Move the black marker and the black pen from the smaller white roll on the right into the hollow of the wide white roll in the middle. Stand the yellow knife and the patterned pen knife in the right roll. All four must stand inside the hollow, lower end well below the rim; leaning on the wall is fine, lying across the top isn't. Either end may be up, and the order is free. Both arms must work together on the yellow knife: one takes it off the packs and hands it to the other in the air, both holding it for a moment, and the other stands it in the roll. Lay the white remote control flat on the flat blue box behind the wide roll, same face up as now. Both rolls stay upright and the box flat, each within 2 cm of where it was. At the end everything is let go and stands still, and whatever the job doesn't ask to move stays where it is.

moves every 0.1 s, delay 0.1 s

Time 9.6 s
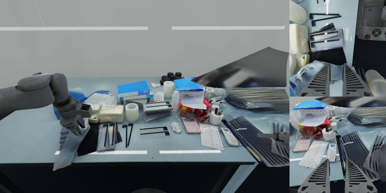C530 R662624364508571570599499490050e613584237 L412623365491596525506525403040e380527272 E500530

B521506499
B521506500
B521506499
B522505499
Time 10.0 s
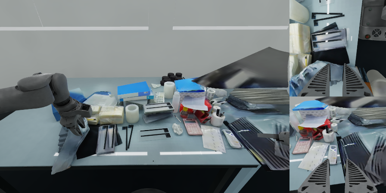C529 R665622368509571570599499489050e614582241 L415621372491596525505525403040e381525279 E500530

B522505499
B522505499
B522505500
B521506500
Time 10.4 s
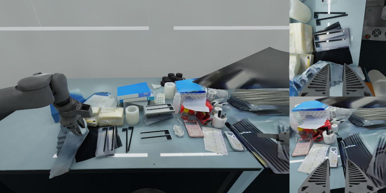C530 R661624363509571570599499489050e611585237 L411623367491596525505525403040e378527274 E500530

B521506499
B521506499
B521506499
B521505499
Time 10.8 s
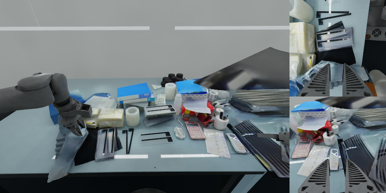C530 R664623364508571570599499490050e615583237 L414622366491596525506525403040e381526273 E500530

B522505499
B522505499
B522505500
B522506499
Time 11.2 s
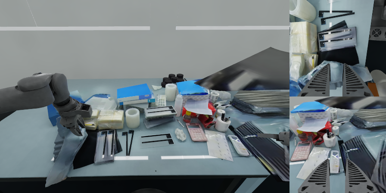C530 R662625366508571570599499490050e613585239 L412623368491596525506525403040e380527275 E500530

B521506499
B521506499
B521506499
B521505499
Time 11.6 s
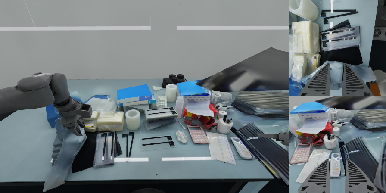C531 R662626364508571570600499490050e614587237 L413625364491596525506525403040e381529271 E500530

B521505499
B521505499
B522505499
B522506499
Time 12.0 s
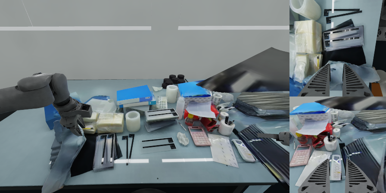C529 R661622367508571570599499490050e613582240 L411620368491596525506525403040e379524275 E500530

B522506500
B522506500
B521506499
B521505499
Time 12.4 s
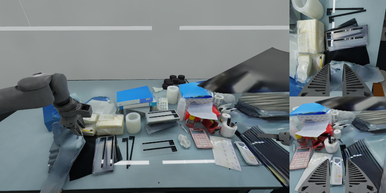C530 R666625358509571570599499488050e615585232 L416623364491596525504525403040e382527272 E500530

B521505499
B521505499
B521505499
B521506499
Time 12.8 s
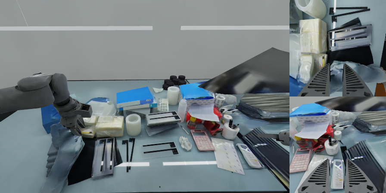C530 R663623365508571570599499490050e614583238 L413622366491596525506525403040e381526273 E500530

B521506500
B522506500
B522506499
B522505499
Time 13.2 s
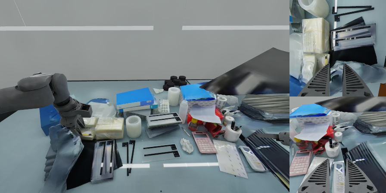C530 R663625363508571570599499489050e614585236 L413623365491596525506525403040e381527272 E500530

B522505499
B521505499
B521505499
B521506499
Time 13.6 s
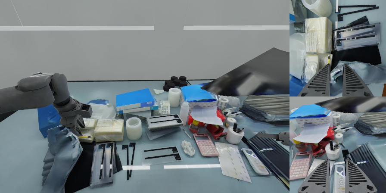C530 R662625364508571570599499490050e613585237 L412623365491596525506525403040e380527272 E500530

B521506500
B521506499
B521506499
B522505499
